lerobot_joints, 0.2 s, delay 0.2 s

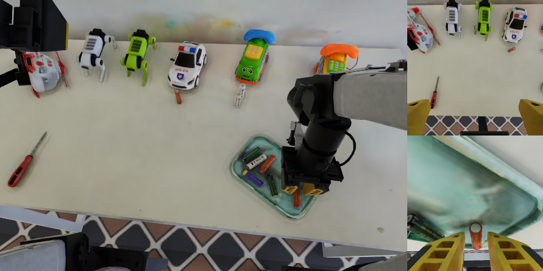R joints 14 100 52 -61 -5 17, 186 -166 22, -34 2 -94, -6 -100 0, 23. L joints 13 78 97 -83 7 10, 276 274 312, 45 -1 -89, 1 -100 2, 94. Camera 36 -1 545, 44 7 -89, 9 -100 -4
{"right_j1.pos": 14.1, "right_j2.pos": 100.5, "right_j3.pos": 51.9, "right_j4.pos": -60.7, "right_j5.pos": -5.5, "right_j6.pos": 16.8, "right_grip.pos": 25, "left_j1.pos": 12.8, "left_j2.pos": 77.5, "left_j3.pos": 96.7, "left_j4.pos": -83.4, "left_j5.pos": 6.7, "left_j6.pos": 10.5, "left_grip.pos": 100}

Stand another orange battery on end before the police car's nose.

{"right_j1.pos": 14.2, "right_j2.pos": 101.1, "right_j3.pos": 51.5, "right_j4.pos": -59.6, "right_j5.pos": -5.5, "right_j6.pos": 17.5, "right_grip.pos": 24, "left_j1.pos": 12.8, "left_j2.pos": 77.5, "left_j3.pos": 96.7, "left_j4.pos": -83.4, "left_j5.pos": 6.7, "left_j6.pos": 10.5, "left_grip.pos": 100}
